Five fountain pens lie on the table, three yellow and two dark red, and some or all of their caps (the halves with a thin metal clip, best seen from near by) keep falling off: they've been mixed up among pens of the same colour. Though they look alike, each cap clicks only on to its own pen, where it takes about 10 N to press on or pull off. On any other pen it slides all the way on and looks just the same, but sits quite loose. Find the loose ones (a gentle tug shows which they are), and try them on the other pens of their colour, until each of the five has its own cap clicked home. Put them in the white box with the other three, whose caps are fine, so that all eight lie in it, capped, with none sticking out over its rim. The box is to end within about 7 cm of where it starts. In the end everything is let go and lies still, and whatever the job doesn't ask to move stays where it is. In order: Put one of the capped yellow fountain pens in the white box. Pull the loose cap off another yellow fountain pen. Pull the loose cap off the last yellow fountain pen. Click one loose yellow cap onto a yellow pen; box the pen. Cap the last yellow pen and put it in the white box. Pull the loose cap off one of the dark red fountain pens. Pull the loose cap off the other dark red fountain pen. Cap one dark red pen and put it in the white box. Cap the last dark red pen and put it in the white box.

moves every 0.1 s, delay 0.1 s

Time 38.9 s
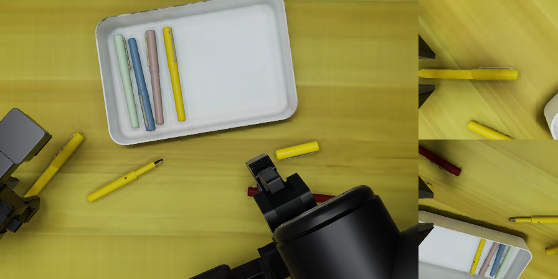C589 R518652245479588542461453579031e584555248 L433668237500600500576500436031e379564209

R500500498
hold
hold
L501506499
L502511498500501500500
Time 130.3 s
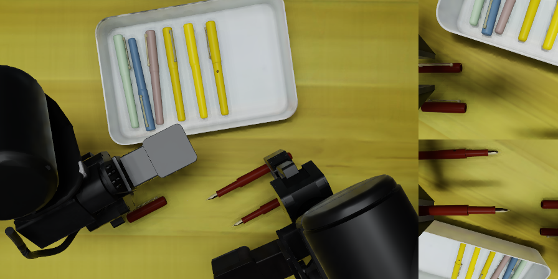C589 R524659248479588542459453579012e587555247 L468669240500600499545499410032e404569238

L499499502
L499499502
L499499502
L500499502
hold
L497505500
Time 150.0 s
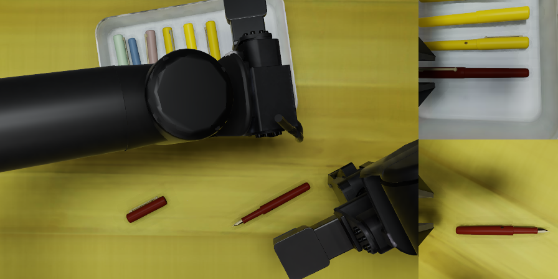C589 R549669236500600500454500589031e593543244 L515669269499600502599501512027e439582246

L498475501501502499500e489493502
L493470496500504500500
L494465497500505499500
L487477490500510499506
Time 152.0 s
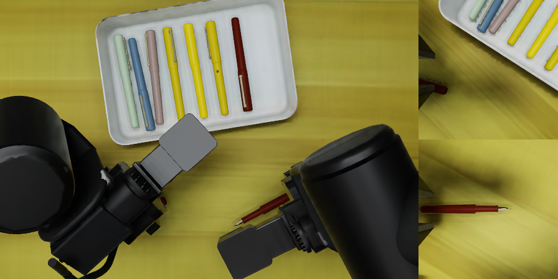C589 R533669237500600500454500589031e583549248 L476666237501600501564500423032e407569239

L486504488500509501500
L486504488499509501500
L490503490499508500500
L493502495500504500500
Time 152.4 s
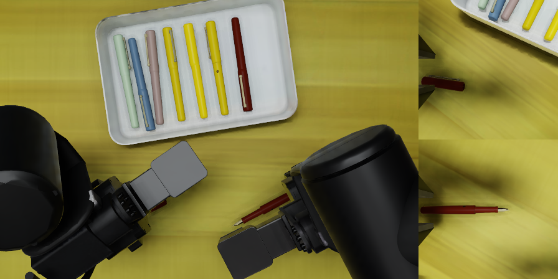C589 R534669237500600500454500589031e583549248 L471667232500600500553500415032e405569238

L494501496500503501500
L494501496500504501500
L494502496500504500500
L494501497500503500500
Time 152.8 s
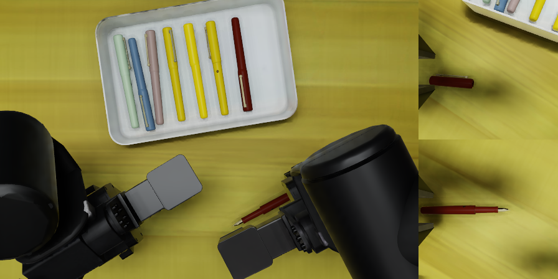C589 R534669237500600500454500589031e583549248 L470668231500600500550500413032e404569237

L494501496500503500500
L494501496500503500500
L495501497500503501500
L497500499
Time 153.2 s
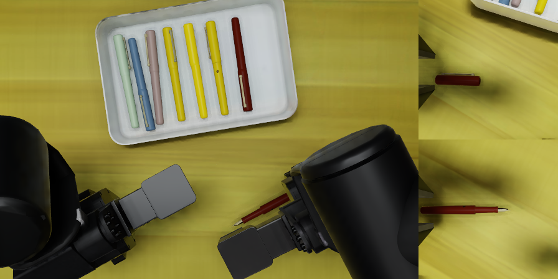C589 R534669237500600500454500589031e583550248 L467669229500600500546500411032e403569237

hold
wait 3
R499506500
R498511499
R498512499500499500500
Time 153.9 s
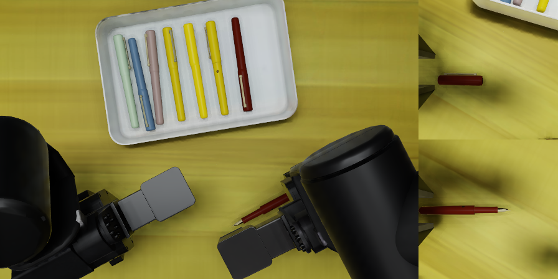C589 R533671237500600500454500589031e583551248 L467669229499600500545500411032e403569237

R499509498
R500508499
R500508500
R500508500
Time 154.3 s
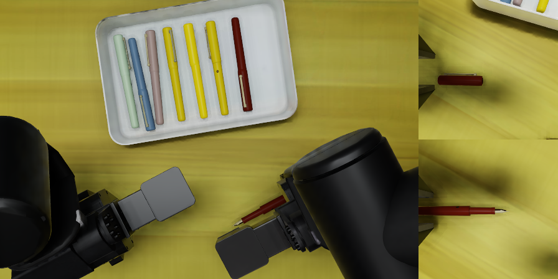C589 R533673236500600500454500589031e582553249 L467669229499600500545500411032e403568237

R500508500
R500507500
R500504501
hold
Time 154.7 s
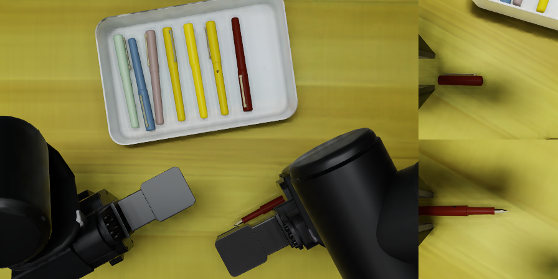C589 R533676236500600500454500589031e581555249 L467669229499600500545500411032e403568237

R500501501500500500468e503504498
R500501500500500500468e504505498
R500501500500500500480
R500500500500500500489
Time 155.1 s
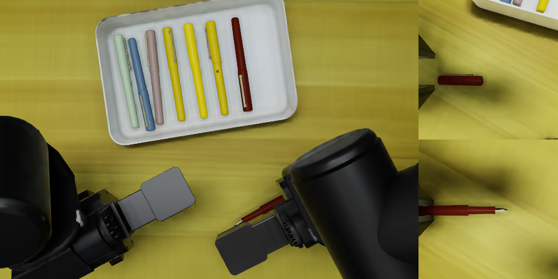C589 R533676236500600500454500589012e582556248 L467669229499600500545500411032e403569237

R500500500500500500489
R500500500500500500489
hold
R500486500 L508500500
R500471501501500500490 L516500500
R496468510509500504490 L520501500
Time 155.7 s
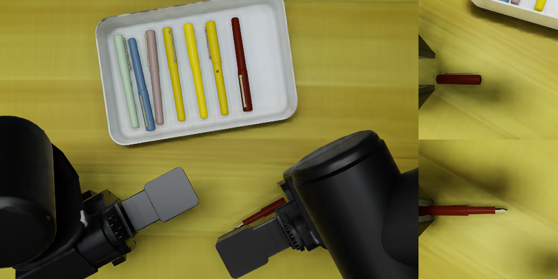C589 R533671236501600499454501589012e583554248 L470669229499600500544500410032e405569238

R493473515514500507490 L518501500
R496485507508500505490 L511500500
R496490509509501506490e514505494 L505500500
R495491513513501507490
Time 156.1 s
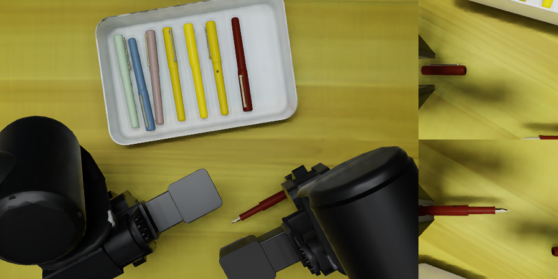C589 R531664242492598517455481587012e588551246 L474669229499600500544500410032e409570240

R497495505508501505490
R496496504507500504490
R496495508508500504490
R496496506507500504490
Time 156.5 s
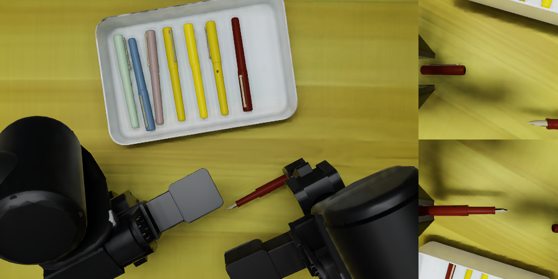C589 R530662244487595529457469585012e592554245 L474669229499600500545500410032e409570240

R497497506507501504490
R499498502504501502490
R499498502503500502490
R497497505505500503490
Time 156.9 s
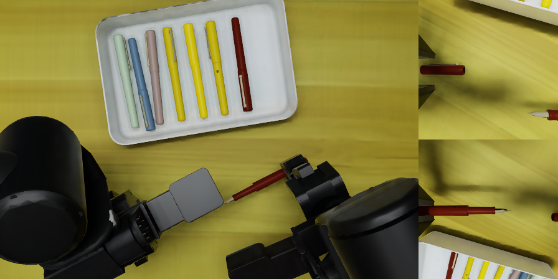C589 R529660247483591537459459581012e594557243 L475669229499600500545500411032e409571240

R498497505505500503490
R499498502504500502490
hold
hold
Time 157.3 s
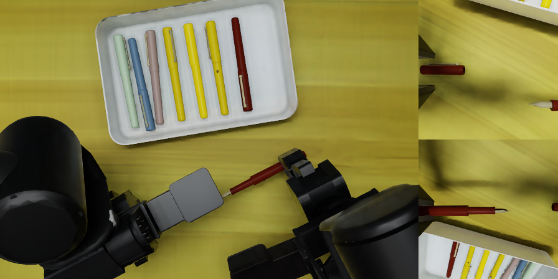C589 R528660248480588543460453579012e595558242 L475669229499600500545500411032e409571240

hold
hold
L498506501
L498511501
L497512500
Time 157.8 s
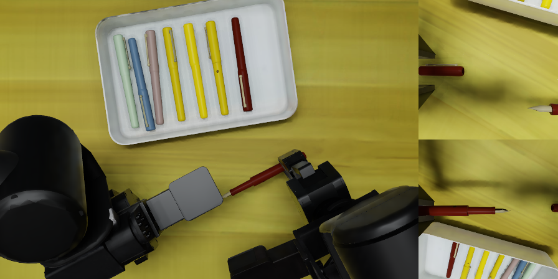C589 R528659248480588543460453579012e595558242 L474671230500600500545500411032e409571240

L497509499
L498507499
L499507499
L499507498
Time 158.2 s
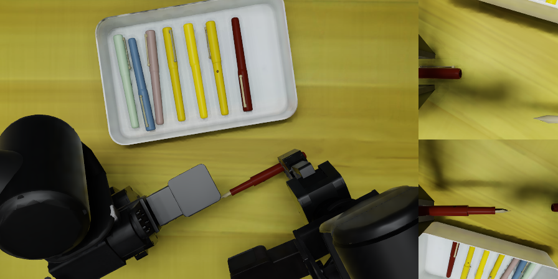C589 R528659248480588543460453579012e595558242 L474674230500600500545500411032e409573240

L499507498
L499507499
L499505499
L499502499
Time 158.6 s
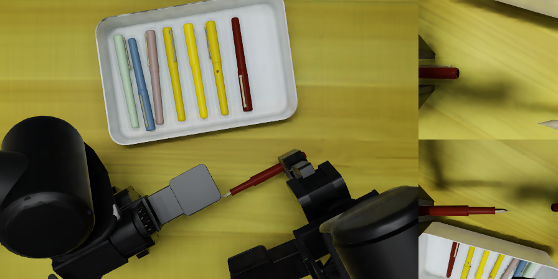C589 R528659248480588543460453579012e595558242 L474676230499600500545500411032e410574240

L499501498500501500468
L499501499500501500468
L499501498500500500480
L499501498500500500485
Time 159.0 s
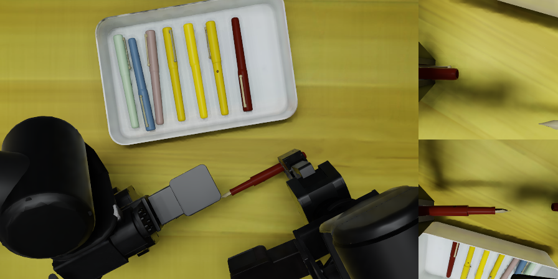C589 R528659248480588543460453579012e595558242 L474676230500600500545500411016e410574240

L499501499500500500485
L499501499499500500485
hold
hold
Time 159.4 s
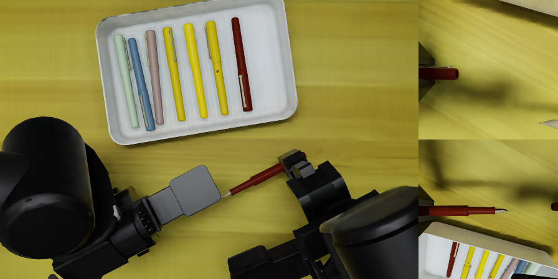C589 R528659248480588543460453579012e595558242 L474676230500600500545500411017e410574240

hold
hold
L499487499
L499473499
R487500503 L502469503495500496490
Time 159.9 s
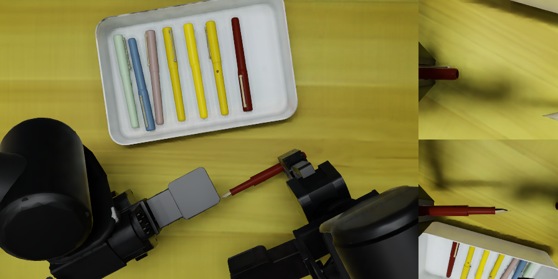C589 R528659248480588543460453579012e593559243 L473671228499600498545499411016e409572240

R475500507 L505473505489500493490
R479500507 L502484507494499495490
R483500499 L502490508494499495490e494496497
R483501493 L503492502489500494490
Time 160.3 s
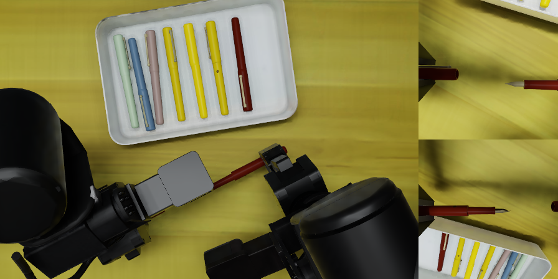C589 R522659250480588543460453579012e589561244 L475665228506599486544484412016e406567240

R483500494 L503494506493499496490
R492501498 L503494505492499495490
R498500501e493493504 L505492503488499493490
Re493490505 L505492507489499493490
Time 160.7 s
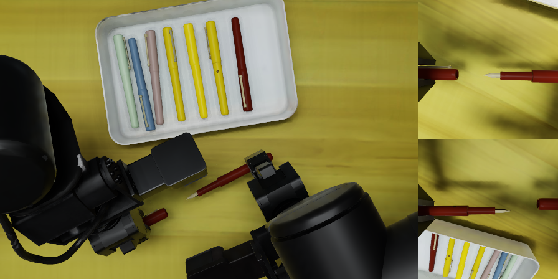C589 R517659248480588542461453579012e585564245 L476662227515593467542464417016e405566239

R500500503 L506493508491499494490
L507496508495499497490
L507498507
L507498505
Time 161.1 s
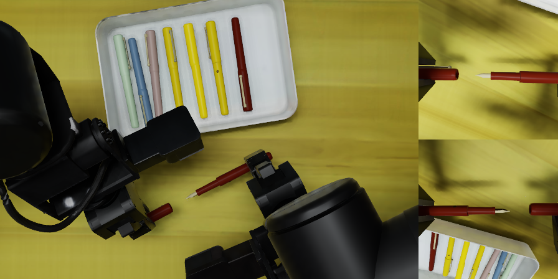C589 R517659248480588543460453579012e584562246 L478660229520589459541454421016e406566240

Re495493503 L506498505500500499490
Re495492503 L507499506
R500499502 L507499506500500499490
L505499504
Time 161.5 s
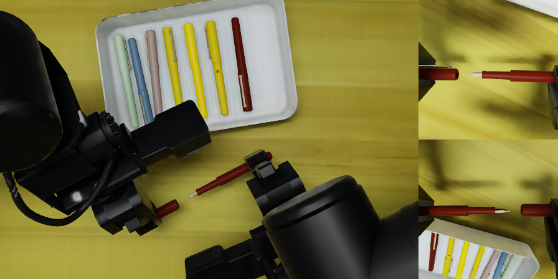C589 R517659249480588543460453579012e583561247 L481660230521588458541453422016e408566241

L502499503
L501499502
L501499502
L501499502
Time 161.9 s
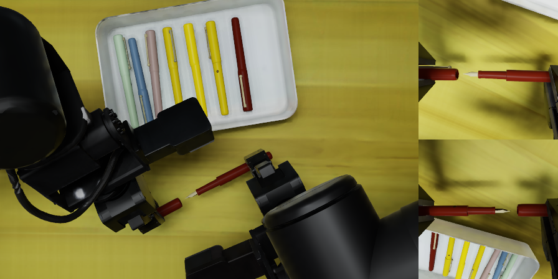C589 R517659249480588543460453579012e583561247 L481660230521588458541453422016e408566241

hold
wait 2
L502501501501501498490
L503503502502501496490
L505502502501500497490
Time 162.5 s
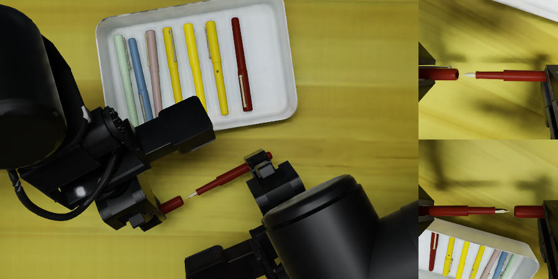C589 R517659249480588543460453579012e583561247 L482660231523588459538453420016e409566241

L505500502
L507499503
L505500502
L504500502
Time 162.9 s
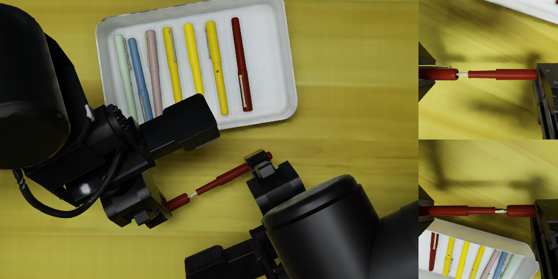C589 R517659249480588543460453579012e583561247 L484660232524588459538453420016e409567242

L505500502
L506500503
L504500502
hold
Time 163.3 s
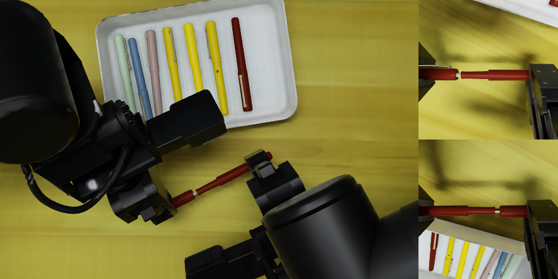C589 R517659249480588543460453579012e583561247 L486660233524588460538453420016e411567243

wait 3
L501500500
L502501500
L503501501
L504500501
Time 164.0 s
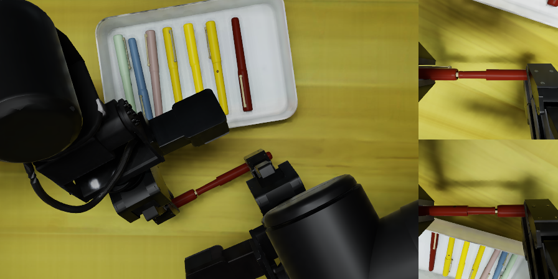C589 R517659249480588543460453579012e583561247 L486660233524588459538453420016e412567243

L504501501
L504502500
L502502502
L500501504
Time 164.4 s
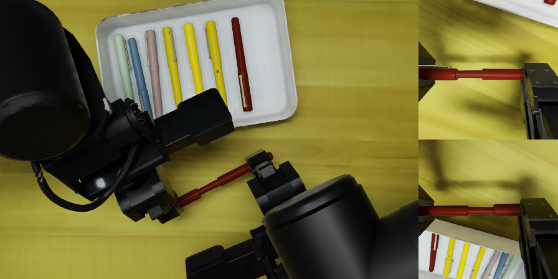C589 R517660248481588543460453579012e583561247 L488661233524588459538453420016e413568243

L500498504
L500496503
L501497501
L503499498
